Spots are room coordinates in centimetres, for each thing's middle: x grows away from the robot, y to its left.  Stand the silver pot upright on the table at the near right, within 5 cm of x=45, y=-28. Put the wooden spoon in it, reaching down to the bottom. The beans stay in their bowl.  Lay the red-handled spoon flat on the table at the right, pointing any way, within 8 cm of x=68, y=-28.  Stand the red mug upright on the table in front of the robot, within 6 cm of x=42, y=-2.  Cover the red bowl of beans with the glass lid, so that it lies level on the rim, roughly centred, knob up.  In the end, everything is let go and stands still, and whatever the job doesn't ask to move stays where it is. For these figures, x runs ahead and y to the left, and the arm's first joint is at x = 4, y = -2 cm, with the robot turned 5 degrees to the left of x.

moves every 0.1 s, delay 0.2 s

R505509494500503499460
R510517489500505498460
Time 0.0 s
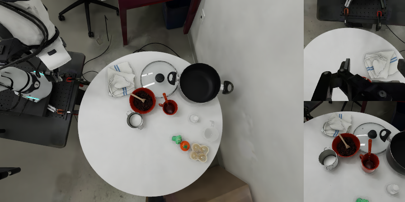C583 R415648298477597488508514599084e312575306

R521536476500511497460
R530550466500516495468
R537563457500520495478
R540570452500522495488
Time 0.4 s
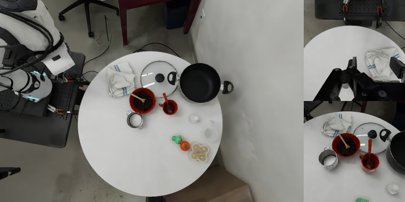C583 R419655293480597490515513598052e316574306

R541572450500522494500
R542572450499523494500
R542571450499523494500
R543571451498523494500
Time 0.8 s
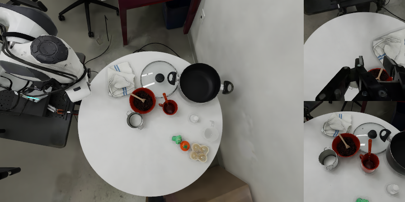C583 R431677280485599496537509592040e329573302

R544571450498522495500
R545571450499522495500
R547570449499522495500
R550570448499523494500
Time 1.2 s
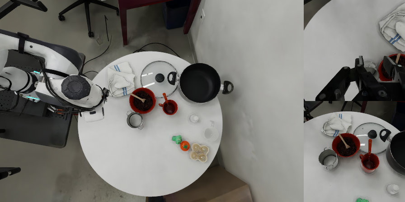C583 R442699266491600499558506581040e348575295

R549568450499522494500
R548566452500522495500
R541554462500518496500
R536542470500514496500
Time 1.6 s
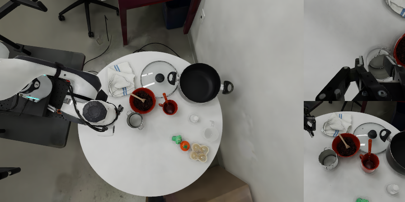C583 R453719252497600499574503567040e366583286

R526524481500509497500
R518509490501506498500
R512500494501504498500
R509496496501503498500
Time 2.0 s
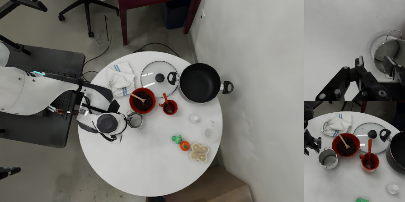C583 R460731246499600499580502559040e376590281

R507496496
R505497497
R504498497
R502499498
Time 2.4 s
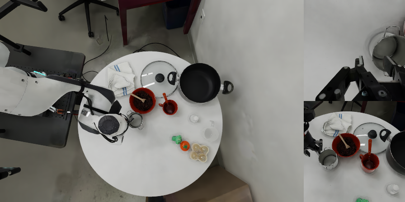C583 R462730245500600500582500558040e377591280

hold
hold
hold
hold
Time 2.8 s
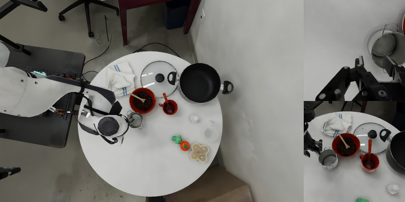C583 R462730245500600500582500557040e378592280

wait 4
R501508501
R503517501
R505529501
R509538500
R511540500
R511538500
R510530501
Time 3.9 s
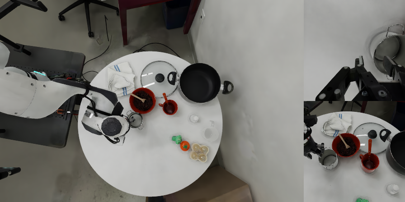C583 R462738245499600501582500557040e382595278

R509524501
R507513501499500499461
R506506501499500499461
R506501501499500498463
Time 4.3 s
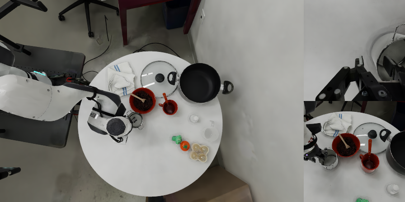C583 R463747245498600501582501557038e386600276

R505499501499500498473
R504499501499500498483
R502500502499500499493
R500501502499500500495
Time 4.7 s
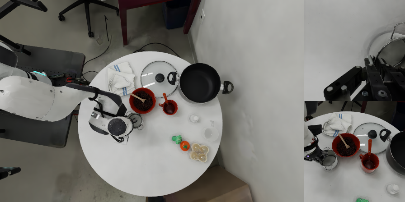C583 R465747244500600501582500557005e387601276

R498501501
R497501501
R497501500
R497501499
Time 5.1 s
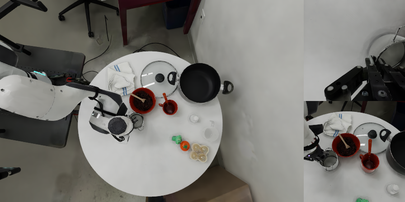C583 R466747245500600500582500557005e388601277

R497501499
R497501499
R495490500
R492479501
R488460502
R485442503
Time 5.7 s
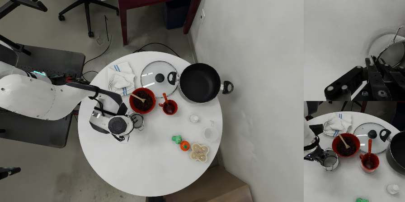C583 R465747245500600500582500557005e386600277

R473434495
R461434487
R444454474
R432474465
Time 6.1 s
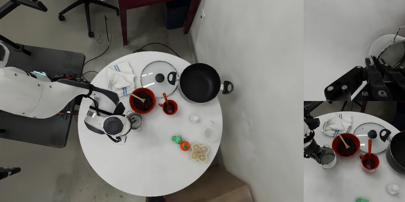C583 R462734243501600499583500556005e380594279

R425490460
R425498458
R430500459
R433499460501498498496
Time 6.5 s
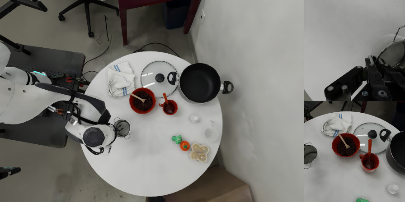C583 R442731230498600499583502555005e370587277

R436499461501498497496
R437499461501497497496
R439503462501497497496
R441507463500497498496
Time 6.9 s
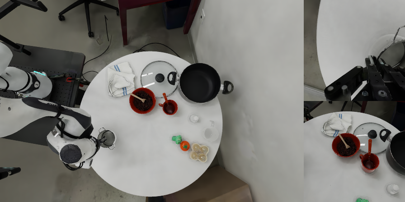C583 R421734217498600500584502555005e365586273

R453507470500497498496
R465508477500497498496
R483504487500497498496
R495501493500497498496
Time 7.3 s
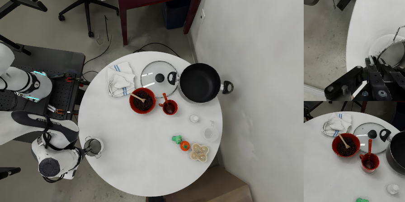C583 R404738206498600500584502555005e361586268

R502499497500497498496
R504497498500497498496
R504496498500497498496
R504496498500498498496
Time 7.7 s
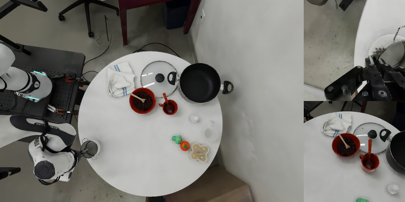C583 R402739205498600500583502555005e360586267

R504496499
R503497499
R501497499
R500497499
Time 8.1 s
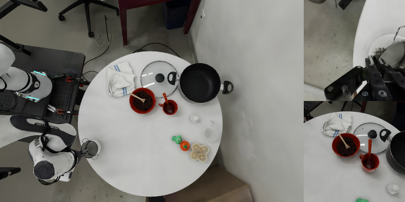C583 R403739205499600500582501557005e360586267

R500497499
R500497499
R501498500
hold
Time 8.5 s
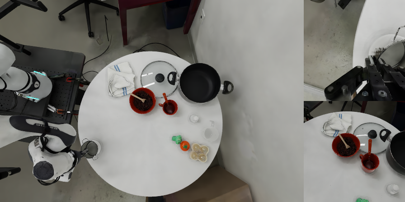C583 R403738205500600500582500557005e360586267

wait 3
R501511499
R502522496
R502529496
R503533494
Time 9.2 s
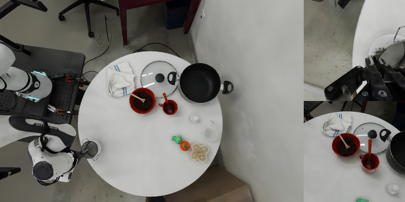C583 R403739205500600500582500557005e360587266

R503528494
R503520494
R503513494499499500534
R503508494499499499534
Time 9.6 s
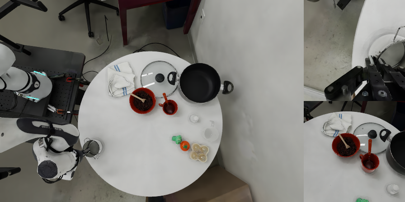C583 R403745205499600501583500557005e363589263

R503506494499499499532
R502506496499500500522
R497496502500500500513
R494484508
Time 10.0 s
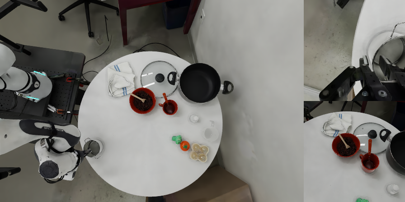C583 R404746204500600500582500557034e363590262

R495461510
R496440512
R517440526
R537447538
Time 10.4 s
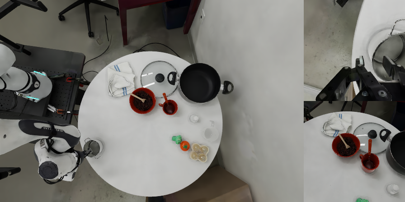C583 R405741203501600499582499557038e362588265

R555466550
R565483555500500503500
R569493552500501504500
R571498546500501504500
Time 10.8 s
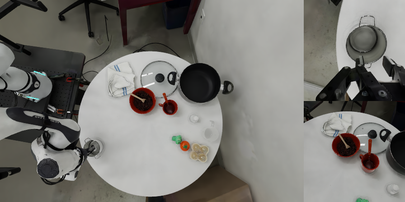C583 R421729214504600500581497558038e360584273

R571500540500502504500
R572502536500502505500
R573503535500502505500
R575503534499502505500
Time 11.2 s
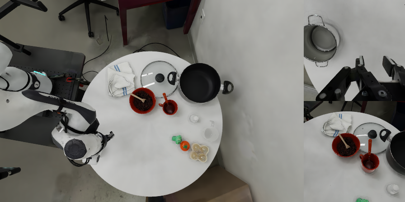C583 R445727229504600501581496558038e368586277

R576503534499501505500
R576503534498501505500
R577503533498502505500
R577504532498502504500
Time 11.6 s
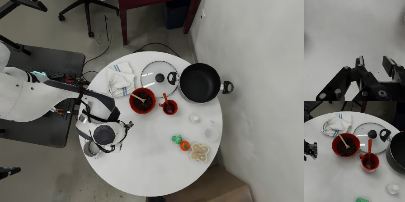C583 R469727242504600502581496558038e379593279

R578504532497502504500
R579504531497502504500
R577504530497502505500
R576504528496502505500
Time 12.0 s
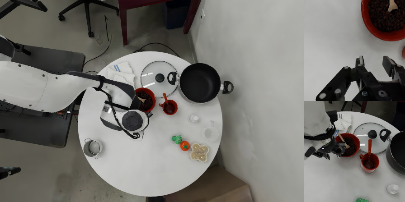C583 R492727255504600503581495558038e390603282

R562504520496502504500
R549504513495502504500
R530504503495502503500
R516502496495502503500
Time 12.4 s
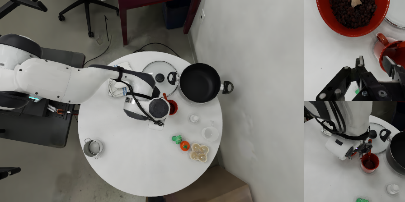C583 R512727265503600504581495558038e400616285

R506500493495502503500
R500498493496502504500
R497496493496502504500
R496496494496502504500
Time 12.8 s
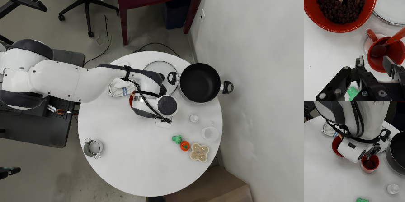C583 R516729266503600504581495558038e403622285

R497497495496502503500
R498499497497501502500
hold
hold
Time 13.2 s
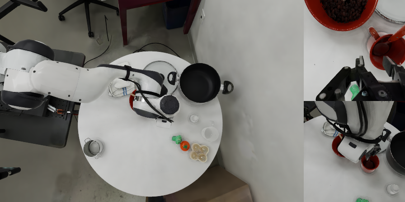C583 R516727264500600501582499557038e404623285

hold
hold
hold
hold
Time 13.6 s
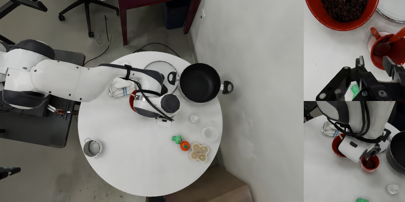C583 R515728264500600500582501557038e404623286

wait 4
R502508501
R504517501
R507529501
R510538502
R512540501
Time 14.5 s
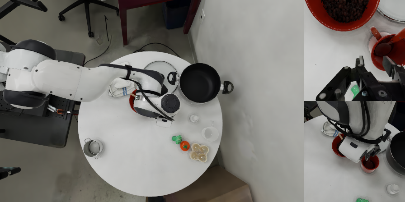C583 R515731264499600500582501557038e405625286

R514537501
R513530500
R512524499500500497500
R511515499500500497462
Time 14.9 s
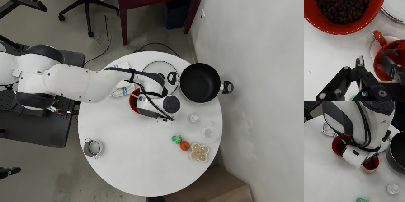C583 R516742265497600500582503557038e407632286

R510507499500500497462
R509503499500500497465
R508501499500500497475
R506501499500500497485
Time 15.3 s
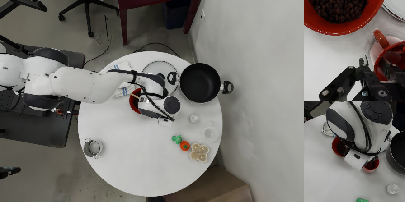C583 R517745265497600500582502557015e408636286

R505503500500500498491
R504503500500501498491
R502503500500501498491
R501503500
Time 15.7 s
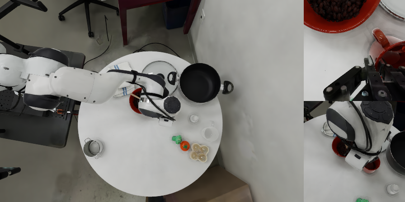C583 R518745265499600500582501557009e408637286

R500502500
R498502501
R498502501
R496491501
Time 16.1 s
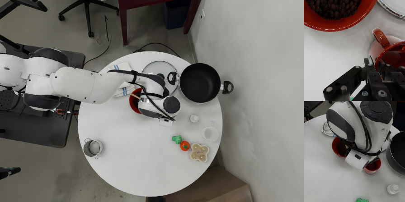C583 R519745265500600499582500557009e408637286

R493480501
R488462502
R484444503
R470434503501498501491
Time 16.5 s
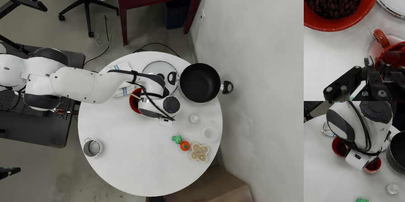C583 R519744265501600499582500557009e408634286

R456431503501497502491
R434446503501496502491
R418462502501495502491
R406476502501494502491
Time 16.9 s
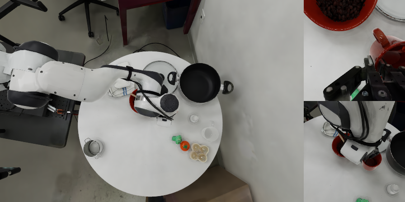C583 R514729264501600499582499557009e402621286

R399484503501494502491
R398485505501493501492
R399484506501493501492
R401482506500493500492
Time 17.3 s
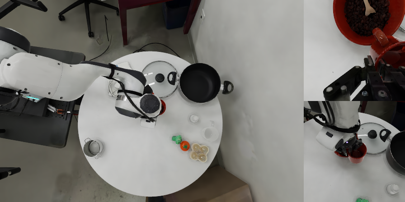C583 R492728263500600499581500559009e391603286

R403481506500493500491
R405481505500493499491
R406482504500493499492
R408485504500493499492
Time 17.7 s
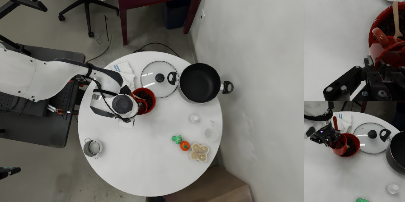C583 R467728264499600500579501562009e378590287

R409488503500493499492
R413498503500492498492
R417507503500492498492
R421513503500492498492
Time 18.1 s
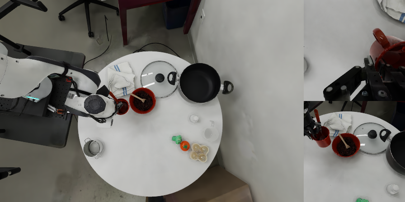C583 R442728264499600500577501564009e366582289

R424516503500493499492
R438511503500494499492
R451505502499494498492
R471497501499495498492
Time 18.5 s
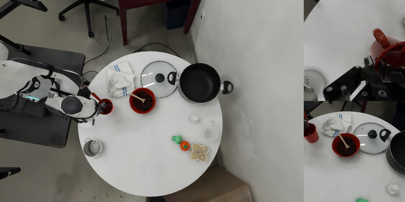C583 R420736264498600501574501567009e359579289

R485492500499495498492
R494489499499496498492
R498488498499496498492
R498489498499496499492
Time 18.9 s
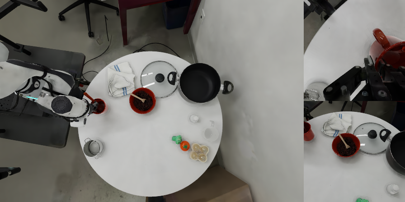C583 R413738265499600500573500568009e357578289

R498490498500496499492
R497491498500497499492
R497493499
R498496501
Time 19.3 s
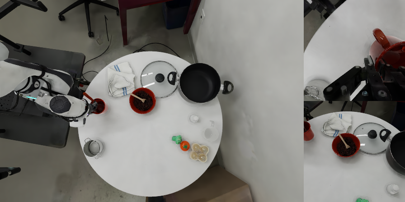C583 R413736264501600500572500570009e356577289

R499499502
R499501502
R500502502
R501502501
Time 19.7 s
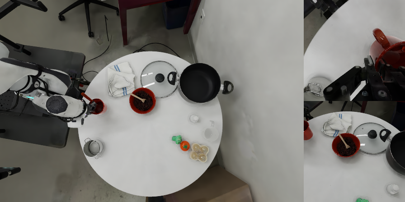C583 R412735264501600500571500570009e353577290

hold
R502501500
R502501500
R502501499
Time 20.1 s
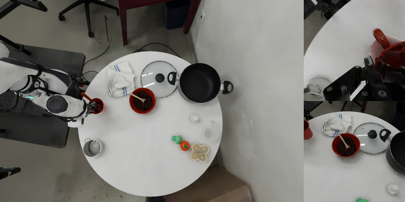C583 R412735264501600500571500570009e353577290

R502501499
R502501499
R502501500
R502501500
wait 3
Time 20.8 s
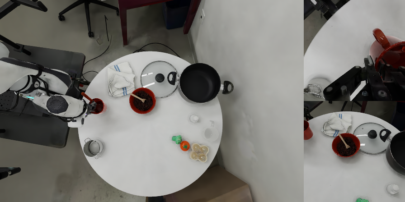C583 R413735264501600500571500570009e354577290

hold
hold
hold
hold
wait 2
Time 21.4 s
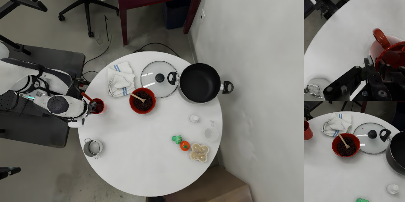C583 R413736264500600500571500570009e355577289

R503511499
R505522498
R506527498
R506530497
R505523497
R504515497
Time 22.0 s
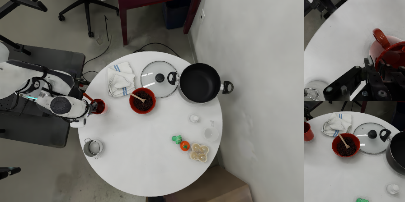C583 R413741264499600501571500570009e359579287

R504508498499499499530
R503503498499499498530
R503500498499499498529
R502499499499500498519
